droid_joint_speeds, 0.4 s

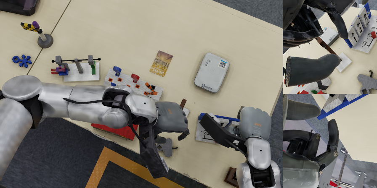R joints -33 -16 40 -79 53 24 19, 484 -155 114, -2 1 -100, 87 50 -2, 16, tips -40 152 33, -11 166 83, -19 121 31, -40 123 35, -59 115 34. L joints -57 17 -72 -97 -4 -37 28, 329 3 191, -15 -4 -99, -62 78 6, 33, tips 44 -119 89, 41 -157 121, 16 -111 61, -1 -116 67, -23 -112 66. Camera 140 -5 1228, 25 13 -96, 47 -88 0

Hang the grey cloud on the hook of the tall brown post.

[0.00, 0.00, 0.00, 0.00, 0.00, 0.00, 0.00, 0.69, 0.000, 0.000, 0.000, 0.000, 0.000, 0.000, 0.000, 0.000, 0.000, 0.000, 0.000, 0.000, 0.000, 0.000, 0.000, 0.41, -0.10, -0.06, -0.05, -0.82, 0.14, 0.08, 0.57, 0.000, 0.000, 0.000, 0.000, 0.000, 0.000, 0.000, 0.000, 0.000, 0.000, 0.000, 0.000, 0.000, 0.000, 0.000]
